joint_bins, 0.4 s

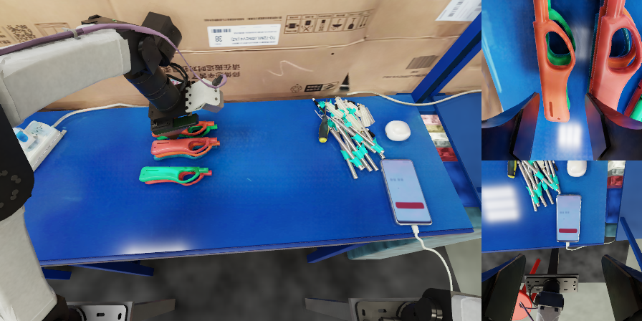R joints -11 85 111 -87 -5 -9, 274 -355 319, 49 -1 -87, -1 -100 1, 87. L joints -20 123 97 -55 14 66, 408 154 50, 7 -28 -96, -100 -6 -6, 51. Camera 58 5 557, 45 -1 -89, -1 -100 0

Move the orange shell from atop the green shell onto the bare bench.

128 128 128 128 128 128 255 128 132 124 134 127 128 148
